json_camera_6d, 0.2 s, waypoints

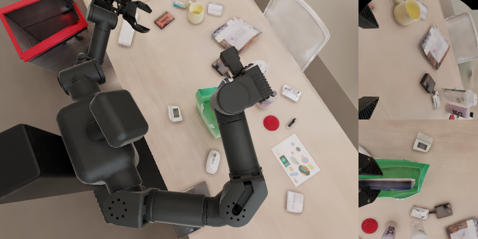R 195 -91 820, -4 3 100, 89 -46 5, 16. L -139 -511 1165, 81 18 55, -7 97 -22, 108. Camera 1215, 0 -25 -97
{"right": {"position": [0.195, -0.091, 0.820], "rotation": [-0.464, -0.886, 0.010, 0.885, -0.463, 0.047], "gripper": 0.016}, "left": {"position": [-0.139, -0.511, 1.165], "rotation": [0.579, -0.142, -0.803, -0.067, 0.973, -0.221], "gripper": 0.108}}

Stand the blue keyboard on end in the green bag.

{"right": {"position": [0.185, -0.084, 0.868], "rotation": [-0.467, -0.884, 0.022, 0.883, -0.466, 0.055], "gripper": 0.000}, "left": {"position": [-0.139, -0.511, 1.165], "rotation": [0.579, -0.142, -0.803, -0.067, 0.973, -0.221], "gripper": 0.108}}
